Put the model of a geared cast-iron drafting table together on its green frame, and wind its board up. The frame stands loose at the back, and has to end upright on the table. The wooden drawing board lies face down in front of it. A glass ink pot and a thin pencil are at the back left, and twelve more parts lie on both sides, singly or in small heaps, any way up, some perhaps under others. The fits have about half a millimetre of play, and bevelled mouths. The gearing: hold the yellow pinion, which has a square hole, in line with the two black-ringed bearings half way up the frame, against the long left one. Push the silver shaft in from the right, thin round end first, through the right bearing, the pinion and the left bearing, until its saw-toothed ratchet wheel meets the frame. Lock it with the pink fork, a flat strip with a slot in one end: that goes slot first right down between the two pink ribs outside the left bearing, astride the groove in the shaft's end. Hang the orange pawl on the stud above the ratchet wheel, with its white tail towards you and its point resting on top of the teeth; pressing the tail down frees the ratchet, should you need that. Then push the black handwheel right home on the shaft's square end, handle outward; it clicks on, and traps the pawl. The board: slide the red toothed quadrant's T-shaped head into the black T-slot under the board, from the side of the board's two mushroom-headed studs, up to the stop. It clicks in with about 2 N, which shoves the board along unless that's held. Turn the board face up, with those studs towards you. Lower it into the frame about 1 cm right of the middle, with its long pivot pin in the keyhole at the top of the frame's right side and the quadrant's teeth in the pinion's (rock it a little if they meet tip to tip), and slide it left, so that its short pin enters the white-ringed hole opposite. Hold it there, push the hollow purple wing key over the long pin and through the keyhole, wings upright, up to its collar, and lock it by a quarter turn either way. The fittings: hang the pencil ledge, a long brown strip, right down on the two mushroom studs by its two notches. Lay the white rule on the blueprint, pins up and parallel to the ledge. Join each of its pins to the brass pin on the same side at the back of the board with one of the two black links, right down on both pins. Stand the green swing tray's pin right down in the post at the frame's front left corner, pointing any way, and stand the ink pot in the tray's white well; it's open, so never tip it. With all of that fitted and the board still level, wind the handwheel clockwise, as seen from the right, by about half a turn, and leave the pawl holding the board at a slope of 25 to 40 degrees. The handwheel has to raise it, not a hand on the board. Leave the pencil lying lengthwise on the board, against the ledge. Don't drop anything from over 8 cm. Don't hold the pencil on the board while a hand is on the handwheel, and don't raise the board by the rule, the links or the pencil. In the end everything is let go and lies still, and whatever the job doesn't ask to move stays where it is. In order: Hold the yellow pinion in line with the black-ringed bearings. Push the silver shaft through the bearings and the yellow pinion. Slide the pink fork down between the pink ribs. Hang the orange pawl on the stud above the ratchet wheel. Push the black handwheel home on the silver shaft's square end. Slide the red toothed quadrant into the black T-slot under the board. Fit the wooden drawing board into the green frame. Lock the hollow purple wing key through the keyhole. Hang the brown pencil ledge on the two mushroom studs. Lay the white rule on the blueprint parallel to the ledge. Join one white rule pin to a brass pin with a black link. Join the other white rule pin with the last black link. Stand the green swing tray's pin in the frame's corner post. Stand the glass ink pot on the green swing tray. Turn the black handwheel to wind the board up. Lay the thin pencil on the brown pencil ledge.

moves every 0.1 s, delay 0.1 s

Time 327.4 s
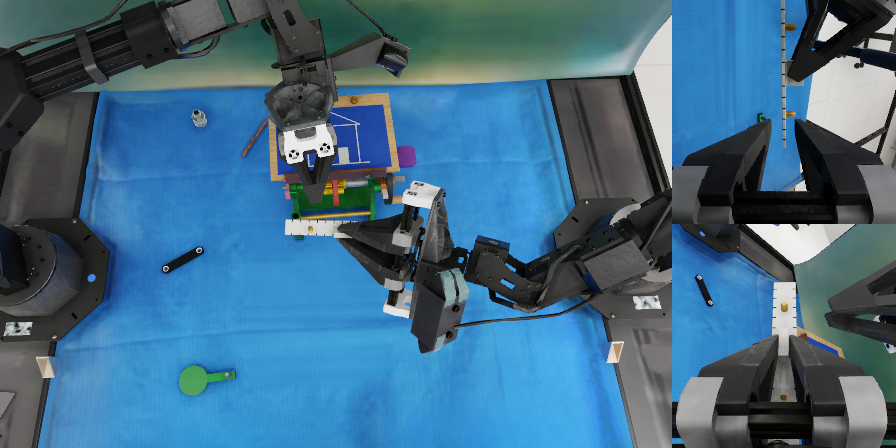C569 R501632299408520535509426566006 L495625308518575437511434425017

hold
hold
L490499498503497499500
L481498496506495498500
L468497494509493496500
